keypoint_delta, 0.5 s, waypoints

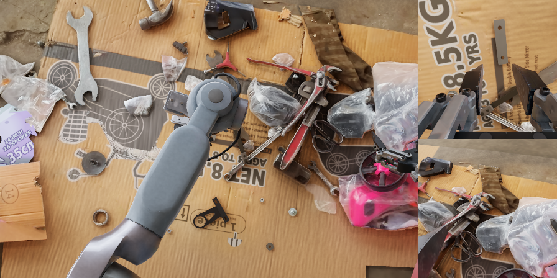R 381 968 269, -17 58 79, 98 2 20, 101. L -7 1131 296, -5 100 8, 29 -6 96, 31. Camera 1218, 0 97 24, 100 0 0

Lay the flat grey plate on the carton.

L497529510497504479511497485
